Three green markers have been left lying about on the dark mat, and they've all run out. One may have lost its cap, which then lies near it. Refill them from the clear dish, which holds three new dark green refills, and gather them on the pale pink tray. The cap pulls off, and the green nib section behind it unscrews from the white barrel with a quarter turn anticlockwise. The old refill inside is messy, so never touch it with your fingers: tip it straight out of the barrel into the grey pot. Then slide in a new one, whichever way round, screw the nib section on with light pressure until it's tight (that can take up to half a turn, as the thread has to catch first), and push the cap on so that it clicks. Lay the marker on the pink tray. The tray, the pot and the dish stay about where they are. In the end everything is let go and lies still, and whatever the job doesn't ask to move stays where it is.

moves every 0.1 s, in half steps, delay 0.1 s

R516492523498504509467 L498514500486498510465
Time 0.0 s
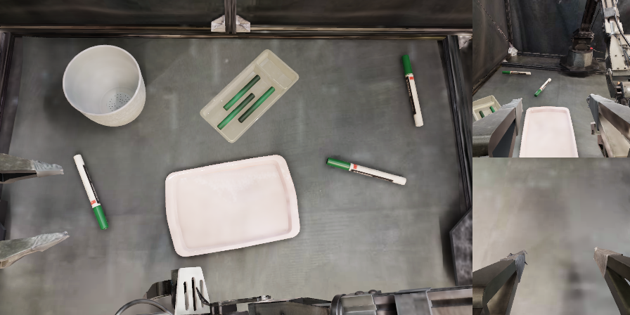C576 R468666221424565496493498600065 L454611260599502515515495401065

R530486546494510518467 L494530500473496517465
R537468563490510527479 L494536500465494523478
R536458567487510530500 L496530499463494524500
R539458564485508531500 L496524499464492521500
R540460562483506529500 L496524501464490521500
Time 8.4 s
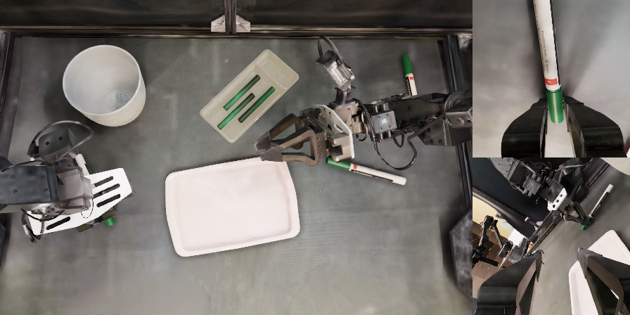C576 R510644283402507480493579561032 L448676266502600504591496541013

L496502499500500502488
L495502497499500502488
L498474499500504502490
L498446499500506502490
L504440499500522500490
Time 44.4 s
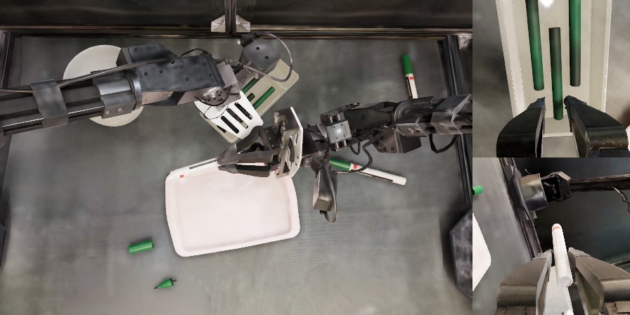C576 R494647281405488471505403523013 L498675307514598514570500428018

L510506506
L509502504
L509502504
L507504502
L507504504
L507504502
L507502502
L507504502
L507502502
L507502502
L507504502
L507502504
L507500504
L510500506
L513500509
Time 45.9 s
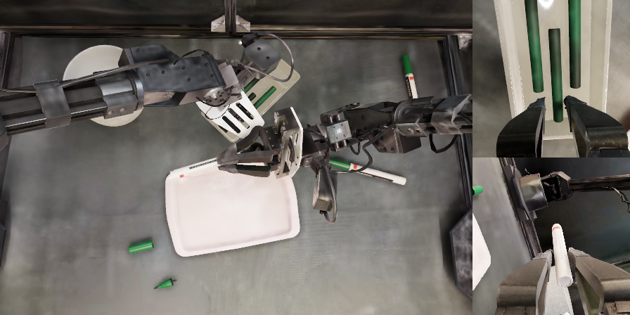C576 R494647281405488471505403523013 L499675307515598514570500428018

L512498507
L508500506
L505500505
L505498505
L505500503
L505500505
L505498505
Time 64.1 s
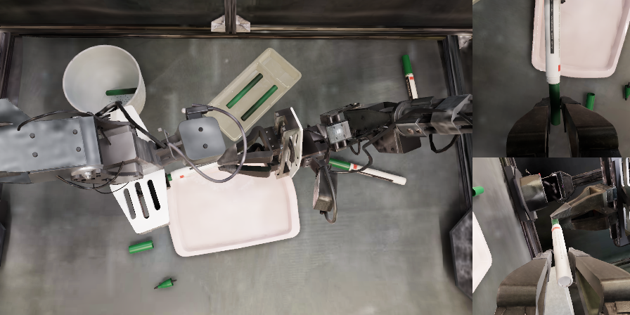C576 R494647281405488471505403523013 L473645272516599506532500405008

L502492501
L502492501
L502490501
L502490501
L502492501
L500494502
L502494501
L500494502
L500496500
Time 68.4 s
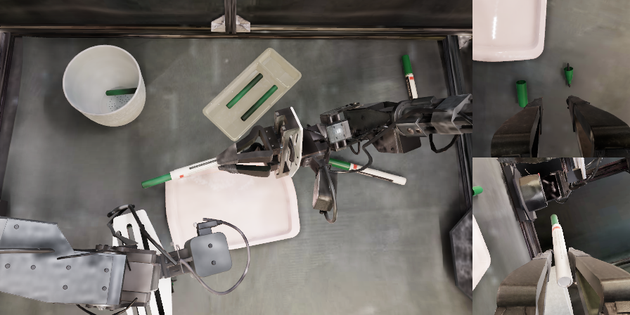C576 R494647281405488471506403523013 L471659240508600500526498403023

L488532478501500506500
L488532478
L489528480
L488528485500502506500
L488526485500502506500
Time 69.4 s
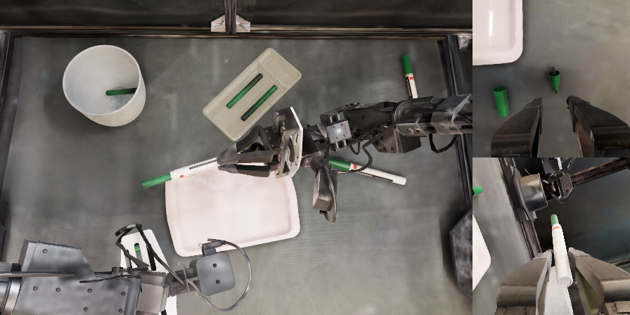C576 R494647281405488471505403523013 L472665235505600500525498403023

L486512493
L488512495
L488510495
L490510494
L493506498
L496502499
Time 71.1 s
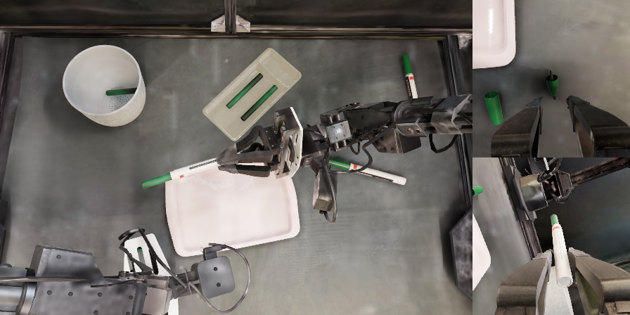C576 R494647281405488471505403523013 L472674235504600501526500403023

L503532505
L501524506
L500514508
L500512506
L500512506
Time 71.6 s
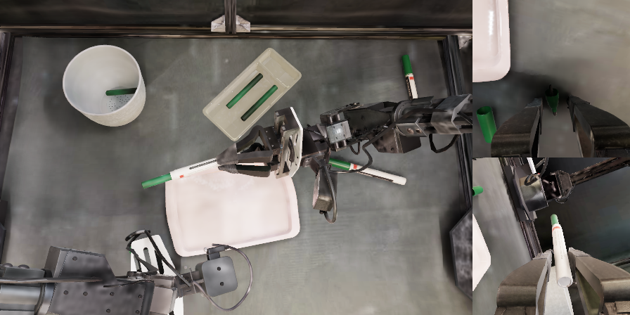C576 R494647281405488471505403523013 L472676234504600501526499403023

L498512507
L500512506500500500476
L500512506500500500476
L497510511500500502488
L495510514501498504492
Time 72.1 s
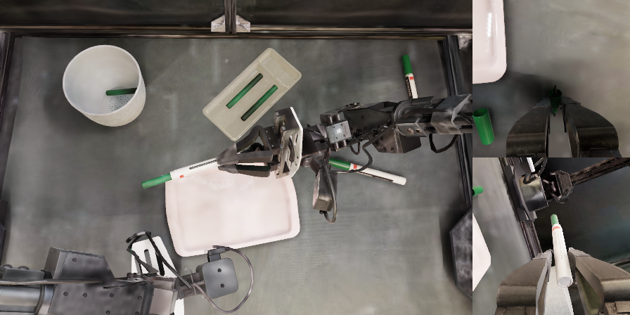C576 R494647281405488471505403523013 L473676234505600500526499403008

L495510514500498502492
L495512514501498504492
L493482514
L494450516
L485428529501502504492
L488414536500504500492
L484422551500504500492
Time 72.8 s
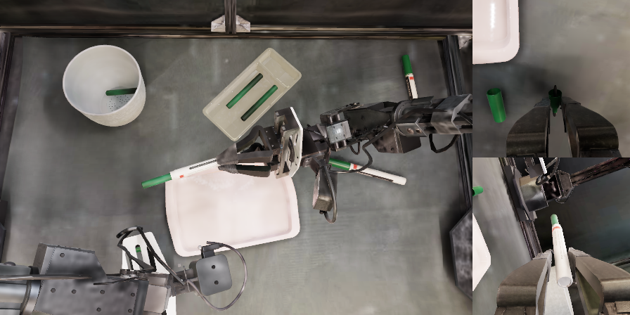C576 R494647281405488471505403523013 L467667238499600501524501403008

L476430562498500500492
L469438566499498502492
L461442568
L459446566499496504492
L458446564497496505492
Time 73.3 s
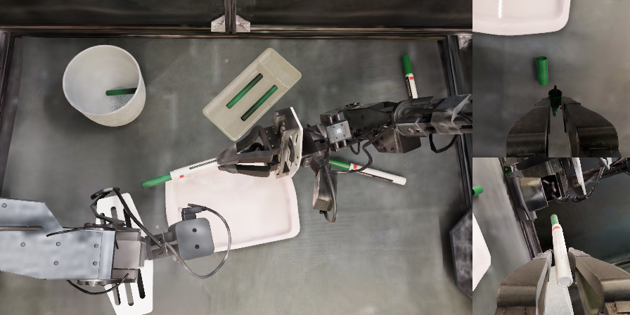C576 R494647281405488471505403523013 L460655251497600500524501403008

L456446565497494505492
L457448567497494505493
L472450569497492505493
L485452570497492505493
L511464553498494500492
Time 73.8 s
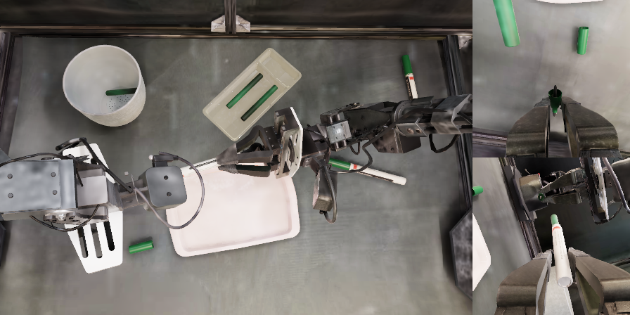C576 R494647281405488471505403523013 L453646263490600498527500404008

L527476534
L534490520
L531494515
L528494514
L527494516
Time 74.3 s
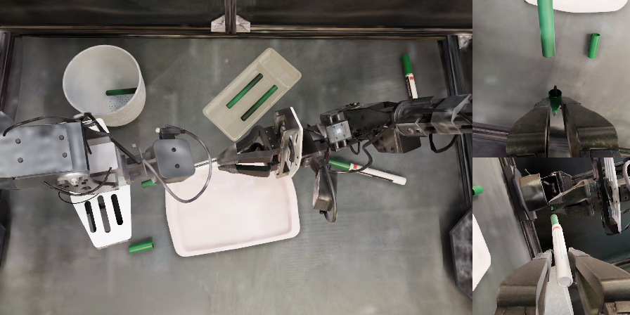C576 R494647281405488471505403523013 L457644267491600497528500404008

L527494516
L527494516
L520494515
L516496513
L511494510
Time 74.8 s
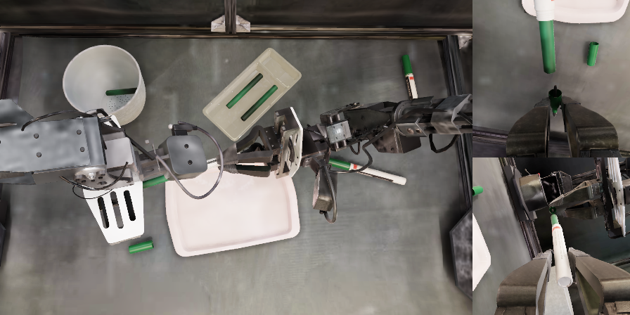C576 R494647281405488471505403523013 L459644268491600497528500404008

L509494510
L509494510
L509494510
L508496508
L505498503
hold
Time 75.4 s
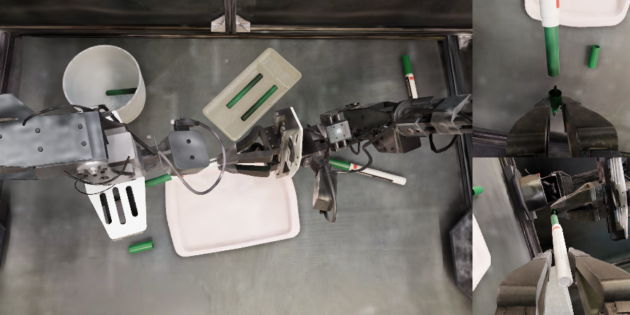C576 R494647281405488471505403523013 L461643269492600497528500404008

hold
hold
L504500499501492498493
L508498500503482495493
L519498503501486498493
L531500509501492498493
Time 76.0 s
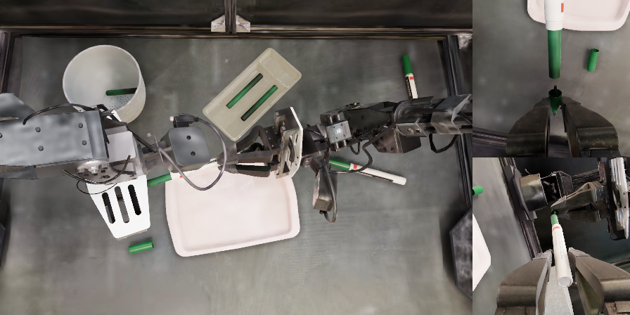C576 R494647281405488471505403523013 L462643269493600498534500406008

L540500511
L540500513
L538500513
L536500514
L527500508
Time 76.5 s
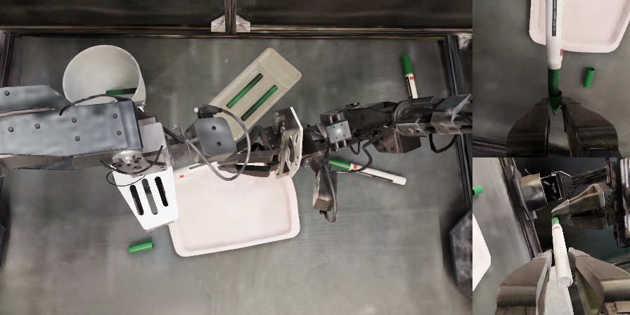C576 R494647281405488471505403523013 L471644272494600498535500406008

L520498507
L518498506
L518498506
L518498506
L513496503
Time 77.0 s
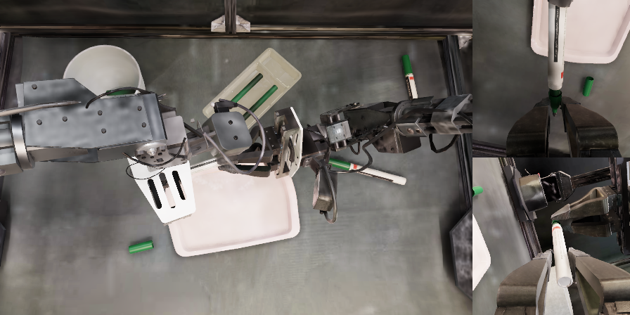C576 R494647281405488471506403523013 L475644273493600498535500406008

L513496501
L515496502
L513496503
L512496499
L510494499
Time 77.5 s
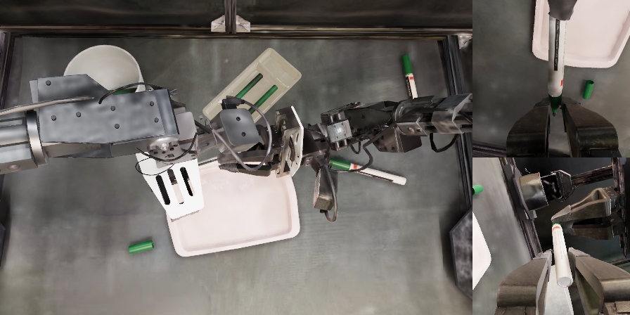C576 R494647282405488472505403523013 L476644274492600497536500407008

R499500496459498486490 L512494497
R499500496417496472490 L510494499
R499498496392496465490 L510494498
R499498496390496464490 L510492498
R499500494389496462490 L508494498
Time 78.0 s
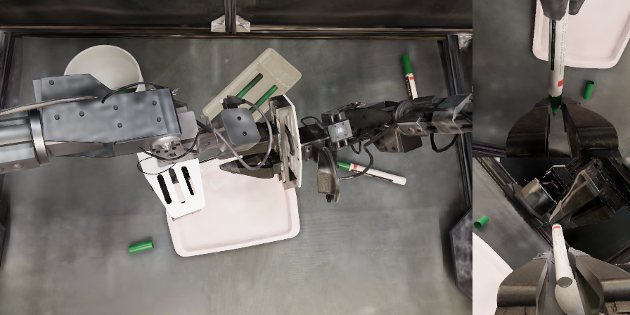C576 R495648281403490476489434574013 L476645274492600497536500407008

R499498494389494462490 L507492496
R499500494389494462490 L505494497
R499500494390494464490 L503494497
R500502494392494463490 L500496498
R500502494391494461490 L500496498
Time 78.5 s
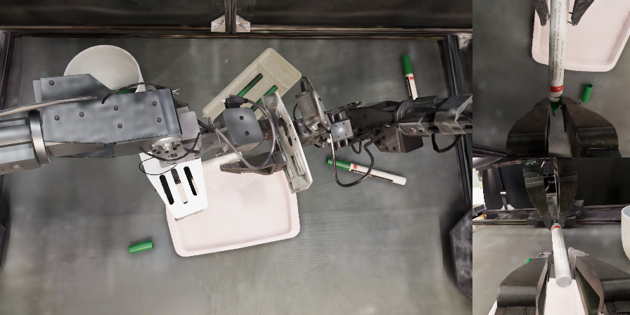C576 R495646280402498478479533592013 L477644274493600498536500407008

R500502494394494463490 L498496499
R500502494394494463490 L498496500
R499502494394494463490 L499496502
R499500496394494463490 L497498503
R499500496394494463490 L497498505
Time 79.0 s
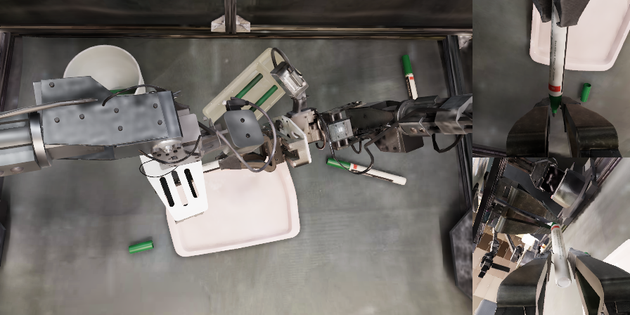C576 R495645279404504473494593536013 L477644273494600497535500406008

R498498500392494463490 L497498503
R498496500434496477490
R498498500477498491490
hold
hold
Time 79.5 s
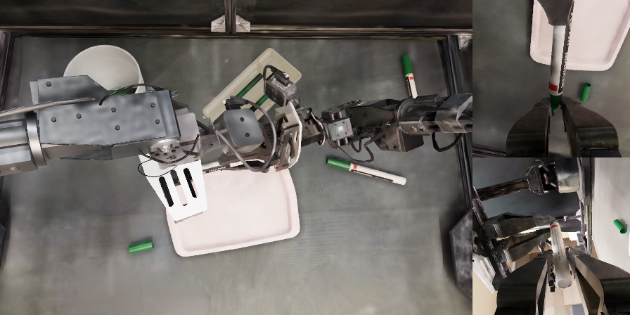C576 R495644280405505468509599489013 L477644274494600498535500406008

hold
hold
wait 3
L500502500498500500519
L500500500498500500519
L500500500500500500514
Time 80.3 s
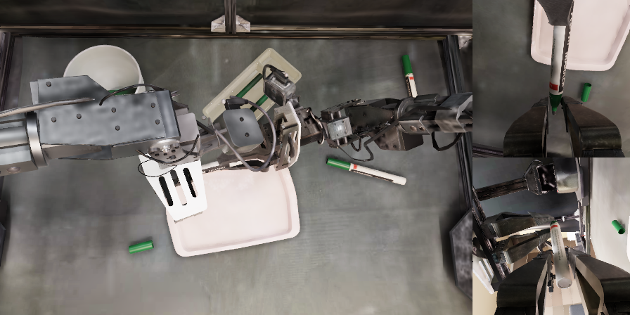C576 R495645279405506468510599490013 L477644274494600498536500407024

R500494500
R500494500
R498494500
hold
R500496500 L486476493
L472450486
L474456488
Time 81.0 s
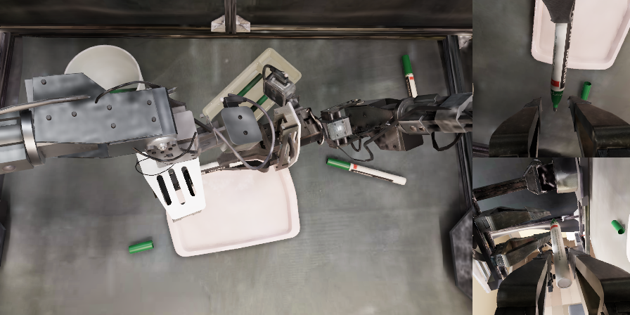C576 R495645279405506468509599490013 L476640273495600498536500407025

L469470469500504500500
L460484446500508500500
R500498500541502516490 L456506433501510498500
R500500500583504528490 L460534432501512496500
R500500500566502523490 L475536457501508498500
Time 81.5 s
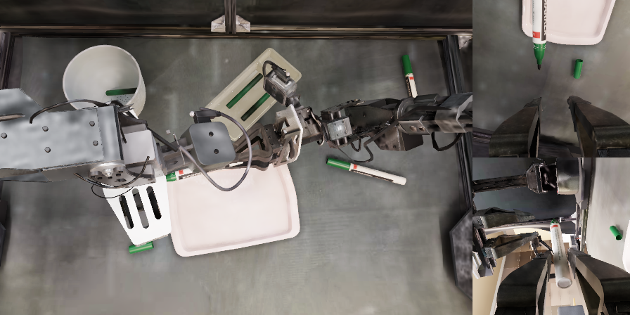C576 R495645279405505471500599515013 L468637264497600499532500405025

R500502500569502522490 L479550466
R501502498587502527490 L478566469502504500500
R501502498567502520490 L483552475
R503504495529500507490 L482556471500504498500
R503506495 L480566470500504498500
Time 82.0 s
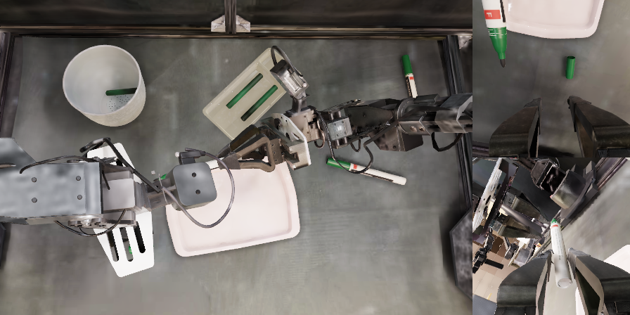C576 R495645279403503474486579560013 L464646259500600500529500404025

R503506497 L483556475
R503504495 L485554473500504500500
R503504497 L483556475500502498500
R501504496 L481558474
R501504496 L485542481
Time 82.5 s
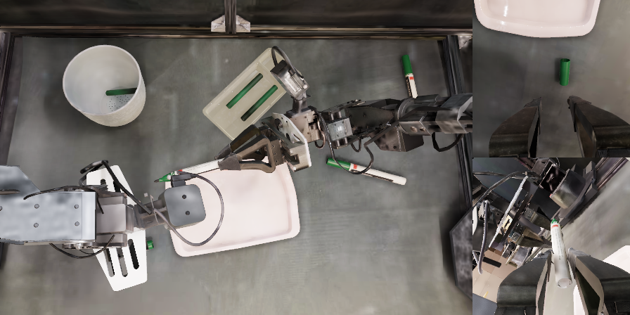C576 R495645279403504474487579560013 L461657254504600500528499404025

L485538483500504502500
L485538483
L485538483
L486536485
L487536489
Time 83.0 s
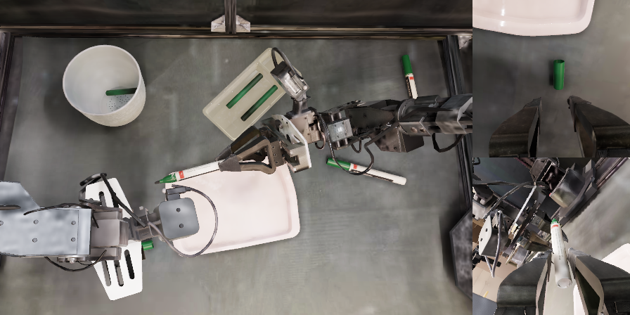C576 R495646279404504474487579560013 L460661251506600500527499404025

L487534489501502504500
L484534487
L487534489
L487530491500502506500
L488524493500502506500
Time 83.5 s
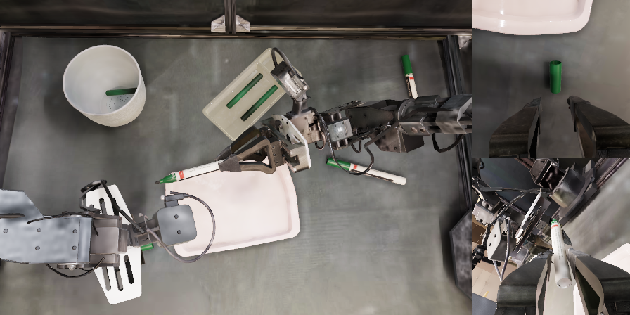C576 R495646279404504474487579560013 L460664250507600501527499404025

L488518495500502506500
L488518495500502506500
L488518495500502506500
L492512494
L495508495
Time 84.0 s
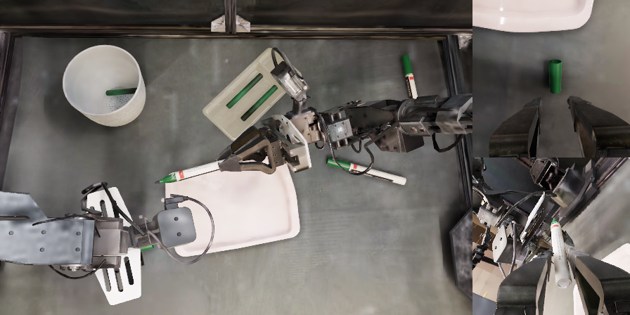C576 R495646279404504474487579560013 L459667250504600501526500403025

L496504499
hold
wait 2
L511524501500504500500
L519546503500508500500
L519550503500508498500
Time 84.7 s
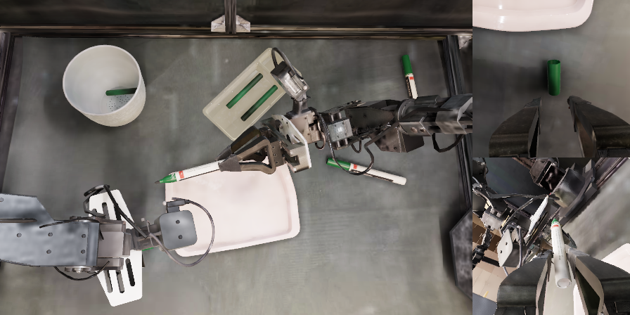C576 R495646279404504474487579560013 L459672249503600500523500403025

L514540505
L507528504
L503522503
L501512504
L501512504
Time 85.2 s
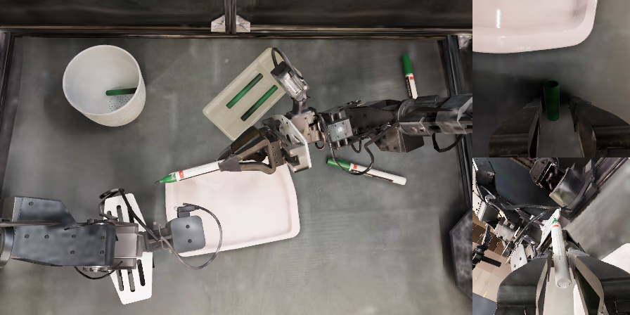C576 R495646279404504474487579560013 L461676249504600500522499402025

L500500500
L500500500
L500498500
L498498500
L500496500
L500496502
L500496502500500500474
L502496501500500498474
L502496501500500498487
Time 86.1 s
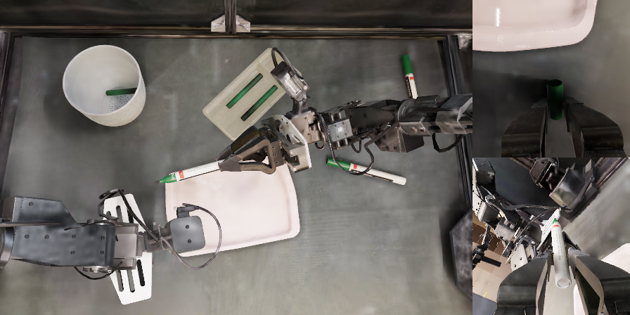C576 R495646279404504474487579560013 L461676249504600500522499402012

L504496501500500498488
L502496500500500498488
L502496500500500498488
L503468503
L499444504
L498428515500498502490
L502422526
